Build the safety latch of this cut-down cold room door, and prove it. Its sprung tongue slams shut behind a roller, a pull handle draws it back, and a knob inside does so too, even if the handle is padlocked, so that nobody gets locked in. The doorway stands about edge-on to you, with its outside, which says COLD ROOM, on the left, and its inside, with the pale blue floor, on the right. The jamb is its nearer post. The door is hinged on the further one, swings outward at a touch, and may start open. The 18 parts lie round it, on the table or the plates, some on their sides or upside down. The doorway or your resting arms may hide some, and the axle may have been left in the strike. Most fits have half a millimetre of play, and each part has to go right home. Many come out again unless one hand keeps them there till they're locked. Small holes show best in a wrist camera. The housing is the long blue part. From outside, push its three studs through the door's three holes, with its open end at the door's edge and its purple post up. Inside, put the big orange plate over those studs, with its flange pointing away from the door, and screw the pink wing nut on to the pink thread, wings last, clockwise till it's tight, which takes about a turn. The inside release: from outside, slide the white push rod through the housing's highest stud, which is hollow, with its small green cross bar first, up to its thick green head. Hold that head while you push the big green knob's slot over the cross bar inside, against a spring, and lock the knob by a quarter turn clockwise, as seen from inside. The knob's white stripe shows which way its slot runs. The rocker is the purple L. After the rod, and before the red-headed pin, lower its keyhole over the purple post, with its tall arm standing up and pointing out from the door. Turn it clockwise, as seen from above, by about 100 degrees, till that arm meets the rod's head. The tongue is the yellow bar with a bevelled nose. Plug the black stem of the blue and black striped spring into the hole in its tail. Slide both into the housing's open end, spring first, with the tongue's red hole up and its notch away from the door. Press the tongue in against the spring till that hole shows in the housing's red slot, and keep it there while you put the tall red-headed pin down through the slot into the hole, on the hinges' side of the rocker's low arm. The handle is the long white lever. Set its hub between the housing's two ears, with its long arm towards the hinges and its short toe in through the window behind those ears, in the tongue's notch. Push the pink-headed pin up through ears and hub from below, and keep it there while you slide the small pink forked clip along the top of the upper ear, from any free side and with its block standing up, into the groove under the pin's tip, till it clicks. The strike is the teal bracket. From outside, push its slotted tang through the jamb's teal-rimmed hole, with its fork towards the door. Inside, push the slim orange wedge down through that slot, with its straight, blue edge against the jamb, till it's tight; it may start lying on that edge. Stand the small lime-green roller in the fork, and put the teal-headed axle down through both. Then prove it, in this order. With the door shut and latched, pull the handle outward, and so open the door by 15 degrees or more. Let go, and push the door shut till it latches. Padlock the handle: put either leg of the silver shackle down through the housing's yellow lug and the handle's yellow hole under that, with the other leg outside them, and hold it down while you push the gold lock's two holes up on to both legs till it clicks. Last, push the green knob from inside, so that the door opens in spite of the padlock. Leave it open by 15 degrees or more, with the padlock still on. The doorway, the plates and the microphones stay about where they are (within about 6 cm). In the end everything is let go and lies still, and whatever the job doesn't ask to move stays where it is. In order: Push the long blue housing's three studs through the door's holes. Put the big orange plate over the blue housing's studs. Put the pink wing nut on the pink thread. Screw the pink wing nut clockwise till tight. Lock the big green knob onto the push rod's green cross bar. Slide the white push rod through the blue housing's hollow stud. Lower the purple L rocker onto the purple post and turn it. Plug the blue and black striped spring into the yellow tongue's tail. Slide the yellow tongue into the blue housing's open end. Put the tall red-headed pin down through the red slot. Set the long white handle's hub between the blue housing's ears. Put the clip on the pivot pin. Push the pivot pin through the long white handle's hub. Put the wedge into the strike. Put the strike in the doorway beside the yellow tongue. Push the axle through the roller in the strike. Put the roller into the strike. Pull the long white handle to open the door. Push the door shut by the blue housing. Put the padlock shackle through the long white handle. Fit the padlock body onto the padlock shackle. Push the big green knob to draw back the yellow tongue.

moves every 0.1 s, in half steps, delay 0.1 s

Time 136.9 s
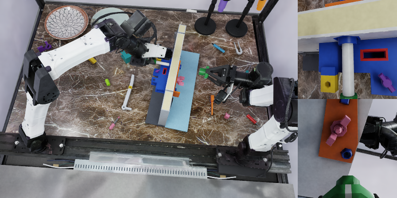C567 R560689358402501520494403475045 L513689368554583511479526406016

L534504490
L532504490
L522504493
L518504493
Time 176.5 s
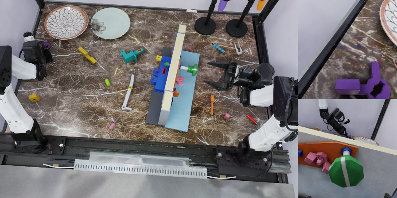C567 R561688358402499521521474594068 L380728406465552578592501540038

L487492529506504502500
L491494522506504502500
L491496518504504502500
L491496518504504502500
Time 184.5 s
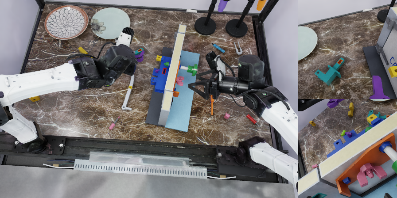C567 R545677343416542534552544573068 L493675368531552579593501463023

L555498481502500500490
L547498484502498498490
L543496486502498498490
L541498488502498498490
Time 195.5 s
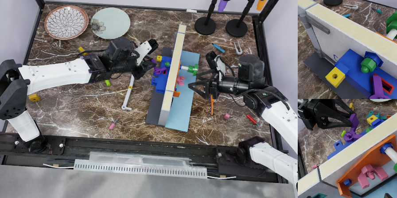C567 R545677343416542534552544573068 L513687366577551538544500410023

L514500497504558500490
L514500495504558500490
L514500493504558500490
L514500493504558500490
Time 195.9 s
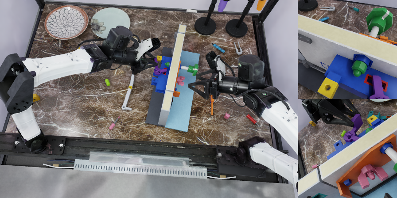C567 R545677343416542534552544573068 L515687367584551516520499402023

L514498491504558498490
L512498491504556498490
L512498491504556496490
L511498489504554496490
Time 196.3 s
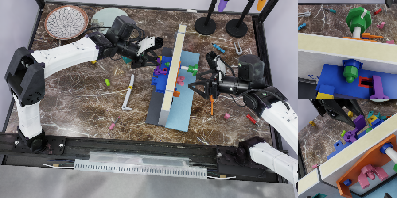C567 R545677343416542534552544573068 L517687367586551493493499400023

L512496491504552496490
L512496491506550496490
L512496493506550496490
L512498493508552494490
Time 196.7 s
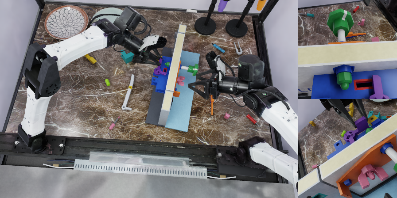C567 R545677343416542534552544573068 L519687366581552472469497405023

L508498494506540492490
L504498496506522492490
L500498498506510492490
L500498502506504494490
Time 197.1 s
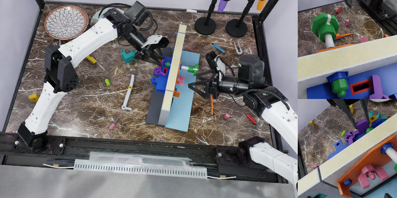C567 R545677343416542534552544573068 L520687366575551458453498412023

L500498502506504494490
L500498502504504496514
L500498500504502496514
L500498500502502496512
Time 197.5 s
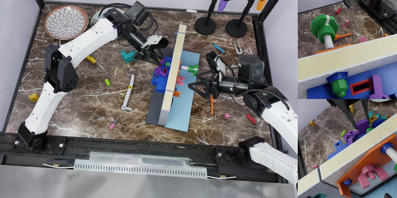C567 R545677343416542534552544573068 L520688366575551458451499413030

L500488500
L498488500
L498488500
L498488500
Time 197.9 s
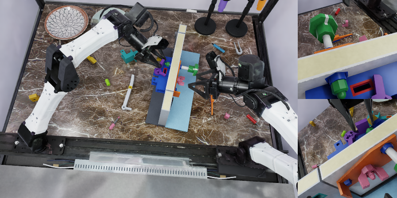C567 R545677343416542534552544573068 L521689366575550457450500413036

L498488500
L482480507
L470474509500500502500
L461470514
L465468514
L461464524
L459460526500498496500
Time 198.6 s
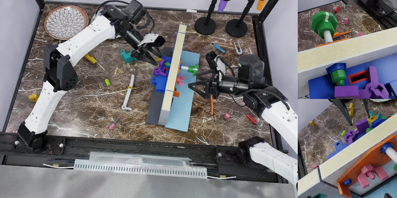C567 R545677343416542534552544573068 L517686367574552458450500413036

L469464522
L477486513
L488494503494502498500
L498492496494502498500
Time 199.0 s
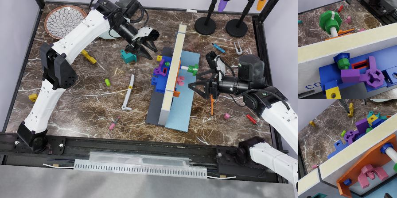C567 R545677343416542534552544573068 L512683371575552460452502413036

L500492498496502496500
L502498498494502498500
L502500500494502498500
L502498500494500496500
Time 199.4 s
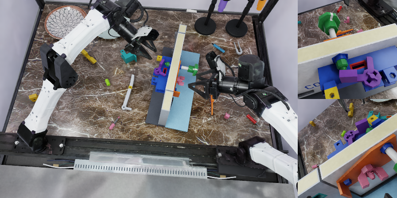C567 R545677343416542534552544573068 L512682371575552459451503413036

L500498496494500496500
L498492496
L500474502502500494500
L502464504506500492500
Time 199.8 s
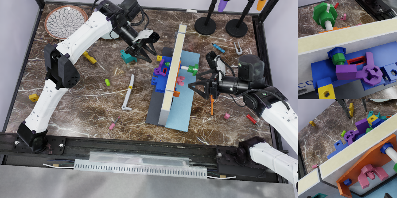C567 R545677343416542534552544573068 L512686370573552456450497413036

L500470502506500494500
hold
L498510498
L498504498
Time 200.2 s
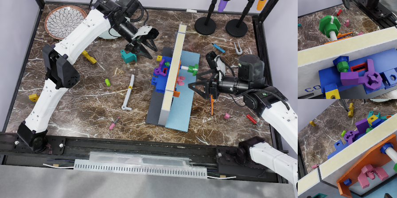C567 R545677343416542534552544573068 L512681371576550458450501413036

hold
hold
hold
R530498507504508490460 L490500500496492510494
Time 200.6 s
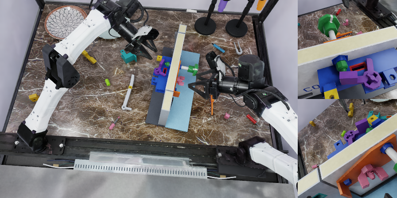C567 R545677343416542534552544573068 L512682371575550457450501413036

R561496511507514482460 L480500499493484518494
R585494516511520475473 L472502499491478524500
R597488523513522471500 L466496502493474528500
R595488523512518467500 L466494508495470528500
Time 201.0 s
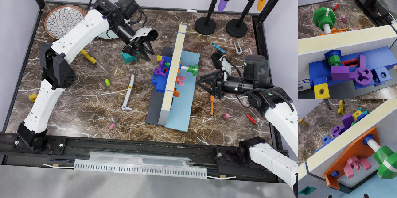C567 R553678345421547540559540570027 L509682368573553457455491411031

R583496520506514468500 L468500510493472528500
R576508532504510468500 L466510506492470532500
R570518543503508470500 L464514506490470535500
R564518549503506472500 L462518500488472535500
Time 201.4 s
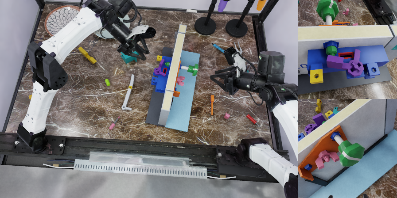C567 R565678350432555549570528566027 L504680367571560463466483407031

R557516559507504474500 L464510502490472533500
R549512566509500476500 L462510500489472531500
R550510578509498476500 L460510500489470531500
R539502562509498482500 L468512502493476526500
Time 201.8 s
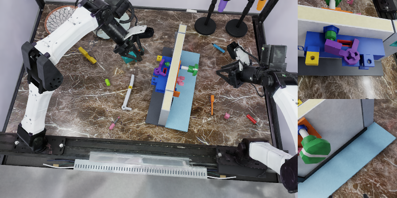C567 R573684359440563549574521563027 L500680366567566467479473406031

R541504562509496480500 L468510504495476524500
R541508562507492480500 L468510504493474526500
R548514572505492478500 L464512500493474528500
R552522578501490478500 L464510502493472528500
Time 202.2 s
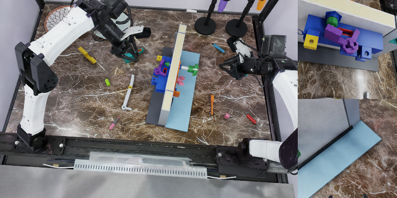C567 R578687369445568548575515565027 L496680365564571470491468406031

R552524574499490476500 L464510500493470528500
R552520572499488478500 L464512500493470528500
R552522572499486478500 L466514502493470530500
R551526568497484478500 L468516504493470530500
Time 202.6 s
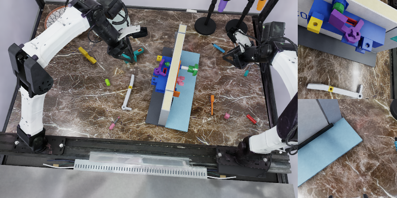C567 R584693381449574544573509568027 L492679364560576474506464407031

R551526566495484478500 L470518501493470530500
R551526564495482480500 L472518501495470530500
R553526561493480480500 L470518501495470530500
R553528561493480482500 L472518501495470530500
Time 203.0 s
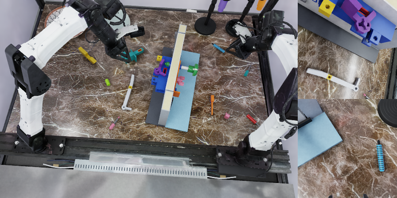C567 R591698394453579540568503573027 L488679364554581478522462410031

R553530559491478482500 L472520503495468530500
R551532554489478485500 L474522503496468532500
R551530552487478485500 L474522505496468532500
R537520524489484489500 L474524505496464534500
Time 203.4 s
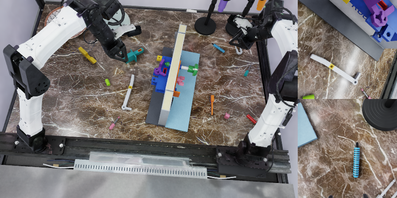C567 R598703407456583535560499580027 L485681365548586482538461416031

R524510497490490493500 L476524509496462536500
R513500473490494496500 L477526513500458538500
R509492478492496498500 L477528517500456538500
R509490484 L477538519502452540500
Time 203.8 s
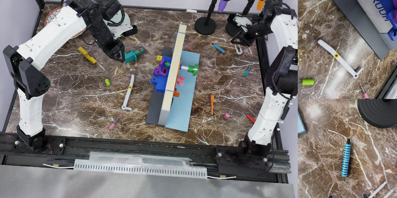C567 R600706410457585530556499583027 L481681365539591487557465425031

R511488487 L477542521502452540500
R510490492 L477544523504450542500
R508494496 L475546525506450542500
R504498498 L473546527508448542500
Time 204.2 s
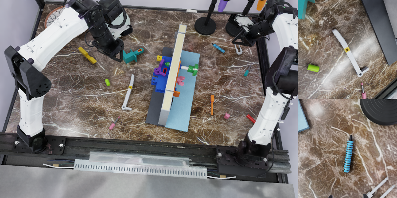C567 R602705409457586528555500583027 L478684366528596493576474440031

L473546527510448542500
L473544527514448539500
L473544525514448537500
L473544525518448537500
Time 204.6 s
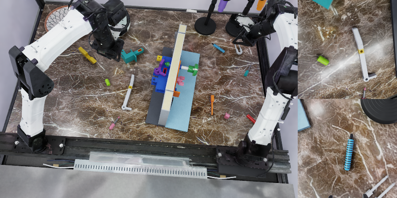C567 R602705409457586527555501583027 L475687369515599500590487459031

L469548526518448537500
L469552526520448537500
L471550527522448535500
L471550529526448533500
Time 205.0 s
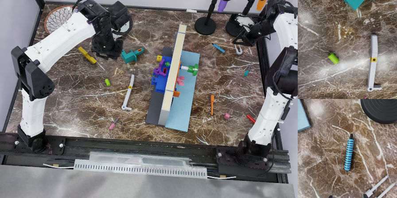C567 R602705409457586527555501583027 L472689370502600507598500480031

L474548531528450533500
L472548531532450532500
L474542533534450530500
L472544531537452528500
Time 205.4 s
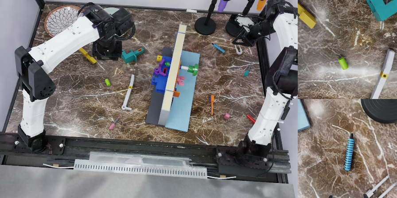C567 R602705409457586527555501583027 L468693372489598515599511504031

L472542533539452528500
L472540533541454526500
L474530535545454524500
L472530533547454524500
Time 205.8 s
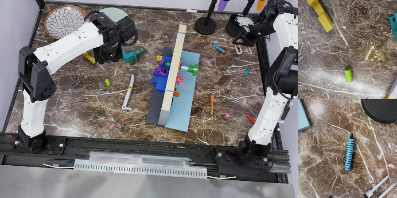C567 R602705409457586527555501583027 L465698374477595523595517527031

L470530532549456524500
L470530532551458522500
L470528534551460520500
L474522533551462518500
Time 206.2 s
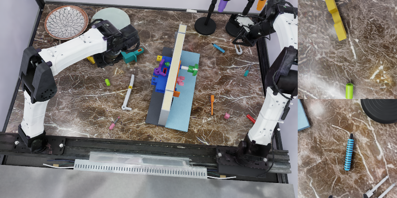C567 R602705409457586527555501583027 L462702376466589531586517548031

L478516531549468516500
L479514527545474516500
L479518523543478518500
L481516523541480516500
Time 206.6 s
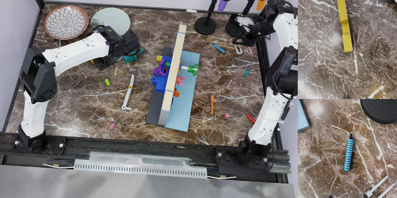C567 R602705409457586528555501583027 L459704378458583538577509564031

L481514523541480516500
L485512521535486516500
L489508519529492517500
L491508514521496517500
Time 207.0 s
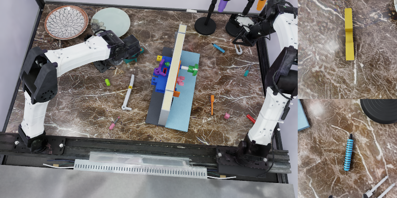C567 R602705409457586528555501583027 L457706380454578543570502572031

L493508512517500517500
L493510510513502517500
L493510510513502517500
L494510508511502517500
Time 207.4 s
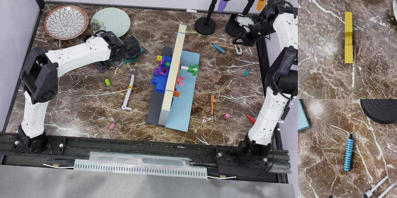C567 R602705409457586528555501583027 L457706380452576545568499573031

L494502508511502513500
L494494510508502510500
L494488508506502506500
L496490506
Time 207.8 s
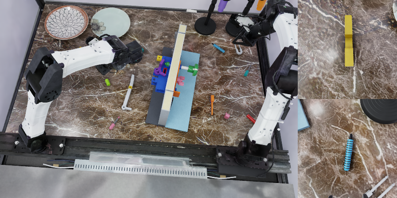C567 R602705409457586528555501583027 L456708381448571548569501572031

L498494502
hold
hold
hold
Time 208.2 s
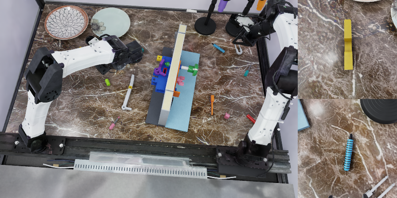C567 R602705409457586528555501583027 L456707381448569549569501572031

R485522513502508500500 L496516506508498506500
R471544527502516502500 L495532514519498513500
R466558534502520502500 L491544518523498519500
R458566534500522502500 L493556518525498521500
R460566538502522500500 L495556518525498519500
